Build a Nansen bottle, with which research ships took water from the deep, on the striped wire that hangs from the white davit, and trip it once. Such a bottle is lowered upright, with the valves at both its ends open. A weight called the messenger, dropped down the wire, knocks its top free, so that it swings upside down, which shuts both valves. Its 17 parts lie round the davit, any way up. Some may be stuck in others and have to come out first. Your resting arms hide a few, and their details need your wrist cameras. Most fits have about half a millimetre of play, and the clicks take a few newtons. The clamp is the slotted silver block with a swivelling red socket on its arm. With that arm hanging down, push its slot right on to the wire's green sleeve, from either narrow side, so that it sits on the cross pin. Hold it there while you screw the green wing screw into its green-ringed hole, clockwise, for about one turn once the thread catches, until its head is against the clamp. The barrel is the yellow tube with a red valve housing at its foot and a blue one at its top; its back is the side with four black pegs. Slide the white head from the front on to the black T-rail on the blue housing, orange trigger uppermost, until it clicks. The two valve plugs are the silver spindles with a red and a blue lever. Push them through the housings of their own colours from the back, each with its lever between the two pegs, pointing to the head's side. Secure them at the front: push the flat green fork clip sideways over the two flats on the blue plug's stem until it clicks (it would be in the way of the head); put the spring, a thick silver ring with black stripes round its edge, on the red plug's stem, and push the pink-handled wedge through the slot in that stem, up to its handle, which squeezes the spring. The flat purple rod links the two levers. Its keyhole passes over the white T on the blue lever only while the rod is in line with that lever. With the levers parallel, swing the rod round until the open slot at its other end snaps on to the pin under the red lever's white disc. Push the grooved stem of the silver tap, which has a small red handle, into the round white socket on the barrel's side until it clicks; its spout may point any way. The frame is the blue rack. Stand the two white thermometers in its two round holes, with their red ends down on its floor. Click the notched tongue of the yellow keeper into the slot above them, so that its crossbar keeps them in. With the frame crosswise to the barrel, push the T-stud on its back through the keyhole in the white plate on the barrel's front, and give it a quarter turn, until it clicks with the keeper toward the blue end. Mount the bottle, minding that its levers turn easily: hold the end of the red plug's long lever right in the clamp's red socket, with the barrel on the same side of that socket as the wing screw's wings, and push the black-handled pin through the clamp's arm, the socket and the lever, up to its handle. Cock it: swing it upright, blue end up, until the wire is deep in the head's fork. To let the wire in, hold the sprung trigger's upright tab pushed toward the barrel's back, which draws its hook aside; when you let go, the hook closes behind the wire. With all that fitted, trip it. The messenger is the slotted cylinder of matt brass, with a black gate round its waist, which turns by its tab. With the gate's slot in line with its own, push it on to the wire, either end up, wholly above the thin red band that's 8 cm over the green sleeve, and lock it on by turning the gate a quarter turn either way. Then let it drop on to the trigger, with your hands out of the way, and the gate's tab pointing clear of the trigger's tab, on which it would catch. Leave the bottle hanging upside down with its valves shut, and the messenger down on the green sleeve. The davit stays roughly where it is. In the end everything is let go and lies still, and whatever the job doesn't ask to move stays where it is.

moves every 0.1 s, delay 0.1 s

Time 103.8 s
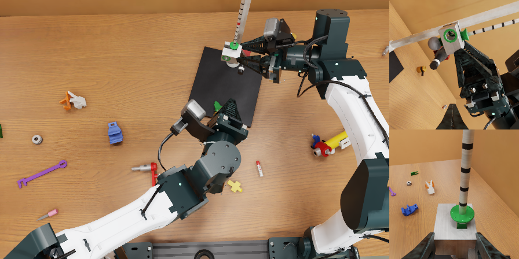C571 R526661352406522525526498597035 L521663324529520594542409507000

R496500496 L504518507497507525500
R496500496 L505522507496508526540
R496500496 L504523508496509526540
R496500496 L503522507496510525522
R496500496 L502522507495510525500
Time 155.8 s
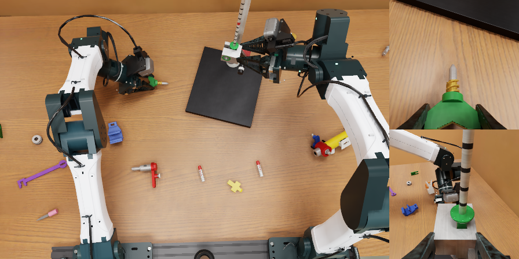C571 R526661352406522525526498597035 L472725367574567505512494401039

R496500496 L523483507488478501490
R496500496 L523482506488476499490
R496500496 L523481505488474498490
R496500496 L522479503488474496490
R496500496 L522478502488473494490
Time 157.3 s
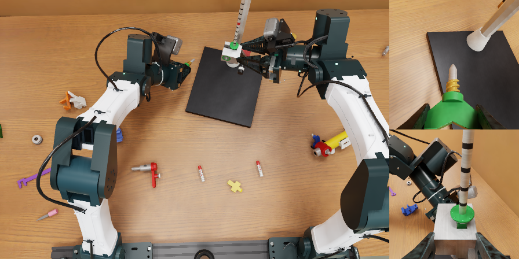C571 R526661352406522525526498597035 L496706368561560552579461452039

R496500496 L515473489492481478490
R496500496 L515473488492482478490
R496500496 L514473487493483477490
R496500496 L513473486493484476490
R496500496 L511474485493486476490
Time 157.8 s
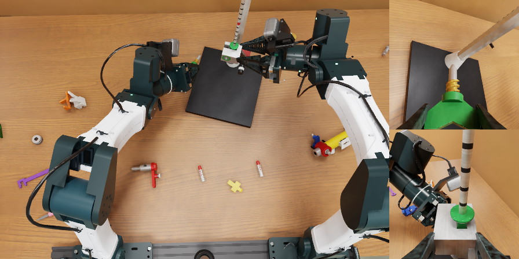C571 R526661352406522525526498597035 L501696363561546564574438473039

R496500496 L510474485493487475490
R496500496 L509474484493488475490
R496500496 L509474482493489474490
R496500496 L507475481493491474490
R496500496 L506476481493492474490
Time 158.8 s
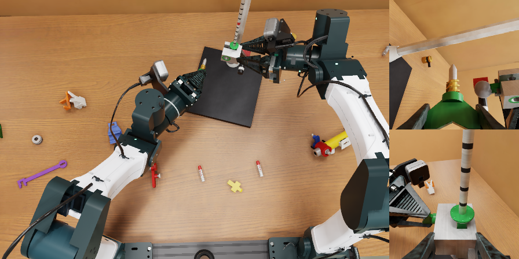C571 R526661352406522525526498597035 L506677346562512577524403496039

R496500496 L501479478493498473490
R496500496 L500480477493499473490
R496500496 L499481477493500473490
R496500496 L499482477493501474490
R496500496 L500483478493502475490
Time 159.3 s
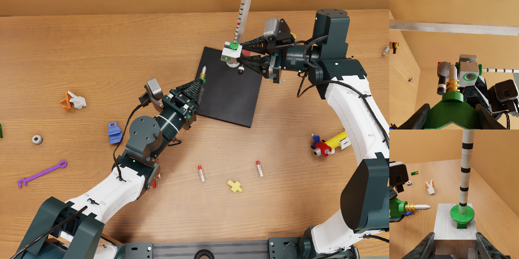C571 R526661352406522525526498597035 L506669335561495579490401501039

R496500496 L508490483492503478490
R496500496 L515496489492503481490
R496500496 L521491498495502485490
R496500496 L524487507497502488490
R496500496 L520489512499501492490
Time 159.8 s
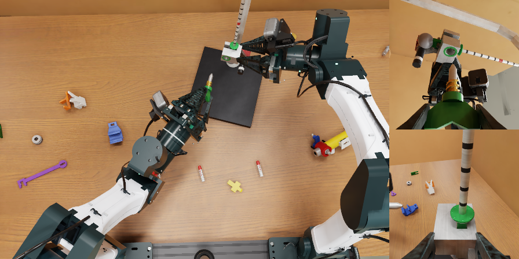C571 R526661352406522525526498597035 L511665330561486578467406509039

R496500496 L516487512501500495490
R496500496 L513493510
R496500496 L513495509
R496500496 L510497510
R496500496 L507496511
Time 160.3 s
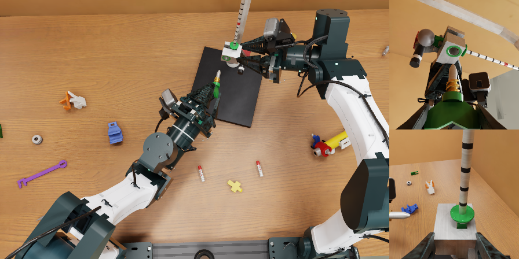C571 R526661352406522525526498597035 L514665332559485579463408510039

R496500496 L506494509
R496500496 L506493508
R496500496 L506492506
R496500496 L506492506
R496500496 L506492506
R496500496 L506492506
R496500496 L506492506
R496500496 L506492506
R496500496 L506492506
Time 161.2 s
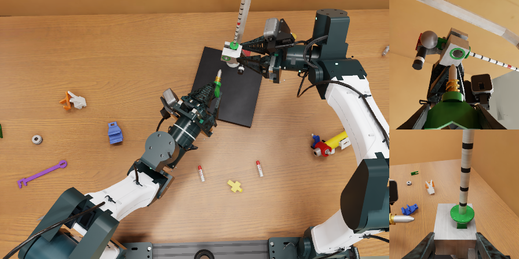C571 R526661352406522525526498597035 L515665333559484579463408509039

R496500496 L504494505
R496500496 L502497502
R496500496 L501499501
R496500496
R496500496
R496500496 L502499504
R496500496 L502499507500501500490
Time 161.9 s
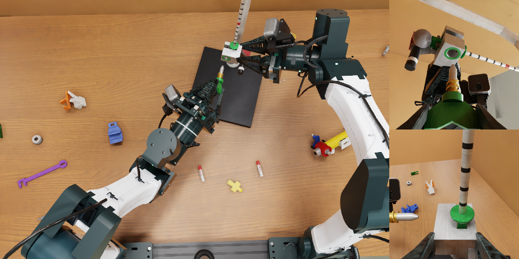C571 R526661352406522525526498597035 L516663334559483579462408508039

R496500496 L502499507
R496500496 L502499507
R496500496 L503500508500501499490
R496500496 L503501507
R496500496 L502502504
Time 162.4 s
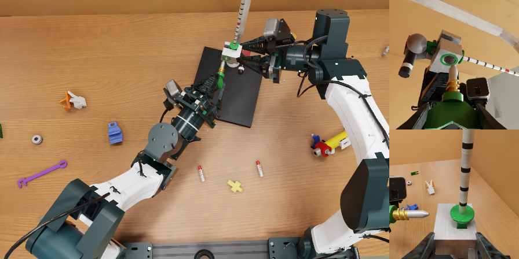C571 R526661352406522525526498597035 L516663338559482578462408508039

R496500496
R496500496
R496500496
R496500496
R496500496
R496500496
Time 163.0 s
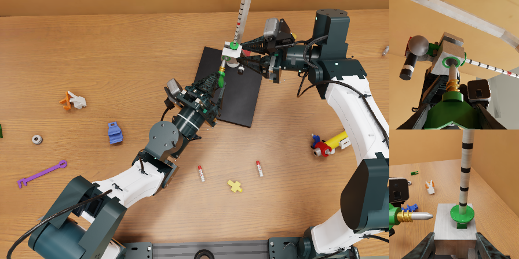C571 R526661352406522525526498597035 L517663338560482578461408508039

R496500496
R496500496
R496500496 L502500502
R496500496 L504500504
R496500496 L503500503
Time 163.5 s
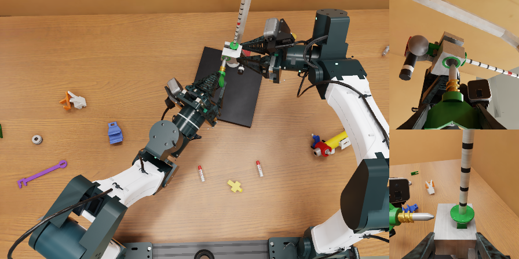C571 R526661352406522525526498597035 L517663339560482578461408508039

R496500496 L502501501
R496500496
R496500496
R496500496
R496500496
R496500496
R496500496
R496500496 L501500500
R496500496 L501500502
R496500496 L501500502
R496500496
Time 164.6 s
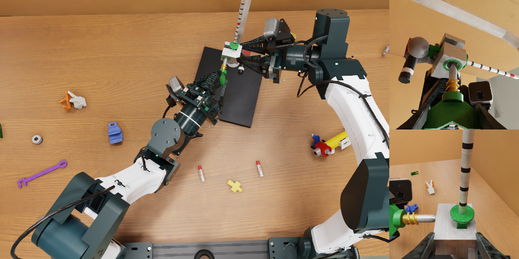C571 R526661352406522525526498597035 L518663339560482578461408508039

R496500496
R496500496
R496500496
R496500496
R496500496
R496500496
R496500496 L501500503
R496500496 L502500506
R496500496 L501500505
R496500496 L501501506
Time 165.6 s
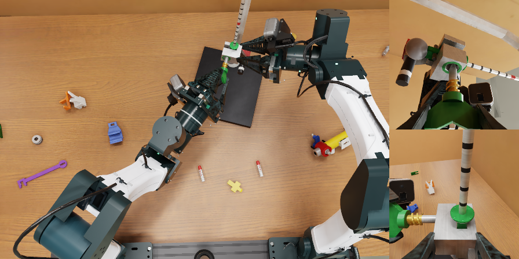C571 R526661352406522525526498597035 L518663341560481578461408508039

R496500496 L501501507
R496500496 L500500507
R496500496 L499500504
R496500496 L499500502
R496500496 L499500502
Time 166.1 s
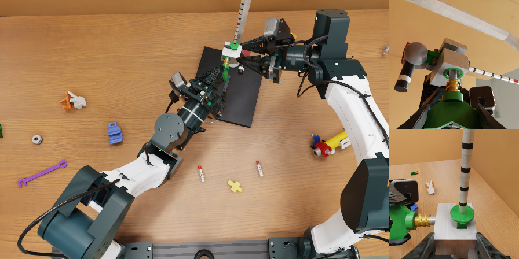C571 R526661352406522525526498597035 L519663342560481578461408508039

R496500496 L498500502
R496500496 L498500502
R496500496 L498500502
R496500496 L498500502
R496500496 L498500502
R496500496 L498500502
R496500496
R496500496
R496500496
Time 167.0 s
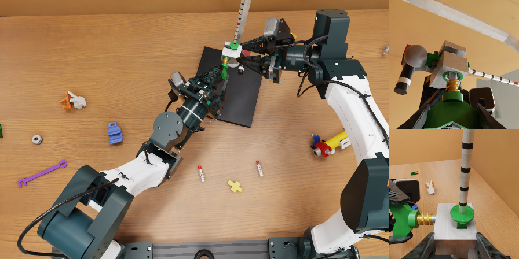C571 R526661352406522525526498597035 L518663343560482578461408508039

R496500496
R496500496
R496500496 L501500501
R496500496 L502500504
R496500496 L502500503
R496500496 L501500502
R496500496
R496500496
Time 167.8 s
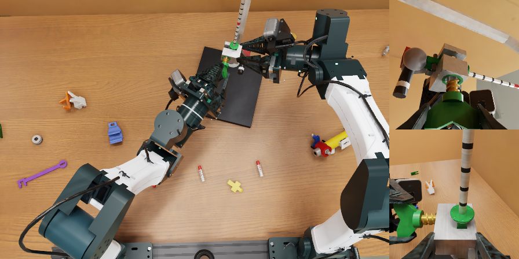C571 R526661352406522525526498597035 L519663344560482578461408508039

R496500496
R496500496
R496500496
R496500496
R496500496 L501500502499500499490
R496500496 L502500503
R496500496 L501500503
R496500496
R496500496
R496500496
R496500496
R496500496
R496500496
R496500496
R496500496 L501500502
R496500496 L501500505
R496500496 L501500504
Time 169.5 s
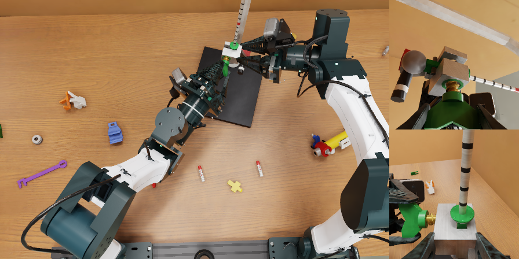C571 R526661352406522525526498597035 L519663345559482578460409509039

R496500496 L501500502
R496500496
R496500496
R496500496
R496500496
R496500496
R496500496
R496500496 L497500503500498500490
R496500496 L494500506499496500490
R496500496 L494500506499496500490
R496500496 L495497505501497504490
R496500496 L495495504503497507490
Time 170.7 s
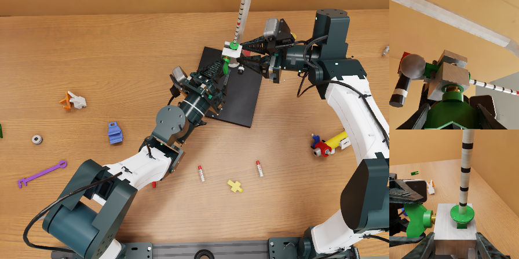C571 R526661352406522525526498597035 L519663346559482578461409509039

R496500496 L495495504504497510490
R496500496 L496496504505497512490
R496500496 L496496504505497513490
R496500496 L496496504505497513490
R496500496 L496497505505497513490
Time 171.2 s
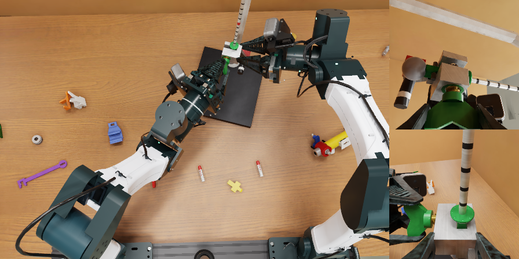C571 R526661352406522525526498597035 L519663346562489578473404507039

R496500496 L496497505506497513490
R496500496 L496497505506496513490
R496500496 L496497505506496513490
R496500496 L496497505505496514490
R496500496 L496498505505497514490
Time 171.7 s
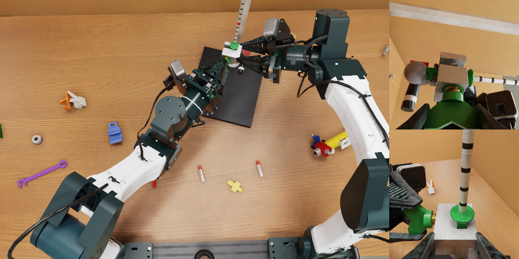C571 R526661352406522525526498597035 L519664346563495578489401503039

R496500496 L496497505506497514490
R496500496 L496498505506497513490
R496500496 L496498505506496513490
R496500496 L496498505506496513490
R496500496 L497498505506496514490
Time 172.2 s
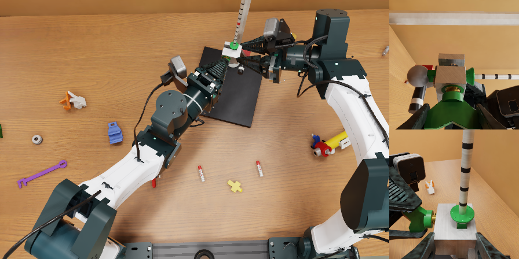C571 R526661352406522525526498597035 L519664346563502577504400499039

R496500496 L498498504506497514490
R496500496 L499498504506497514490
R496500496 L499498503506497514490
R496500496 L499498504506497514490
R496500496 L499498504506497514490
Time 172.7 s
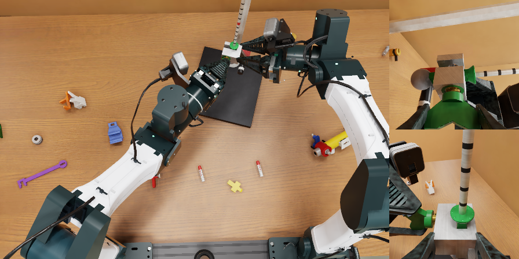C571 R526661352406522525526498597035 L519664346563509577520402495039

R496500496 L499498504507496514490
R496500496 L499498504507496514490
R496500496 L498498504507496514490
R496500496 L498498505507496514490
R496500496 L498498505507496514490
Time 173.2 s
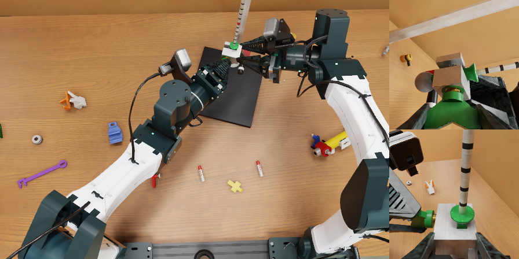C571 R526661352406522525526498597035 L519664346562515577534407490039

R496500496 L498498505507496515490
R496500496 L498498505507496515490
R496500496 L498498505507496515490
R496500496 L498498505506495511490
R496500496 L498498505505495507490
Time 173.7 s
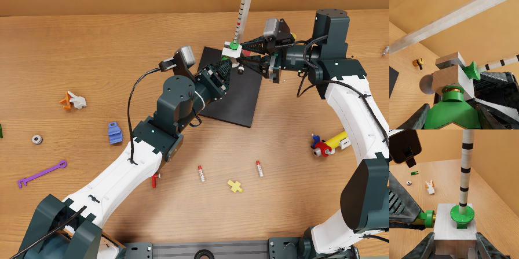C571 R526661352406522525526498597035 L519664347559521578548414486039

R496500496 L498498505504495504490
R496500496 L498497505503496503490
R496500496 L498498505503496503490
R497500496 L498497504503496503490
R496500496 L499497504503496502490
